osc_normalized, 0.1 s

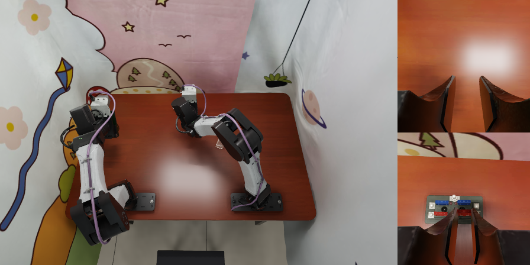R 423 20 53, 90 3 -44, 4 -100 2, 18. L 267 320 149, 76 0 -65, 0 -100 1, 33. Camera -179 -43 970, 46 2 -89, 1 -100 -2

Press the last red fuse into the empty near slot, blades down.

[-0.001, 0.001, -0.009, 0.000, 0.000, 0.000, 1.00, 0.000, 0.000, 0.000, 0.000, 0.000, 0.000, 0.25]
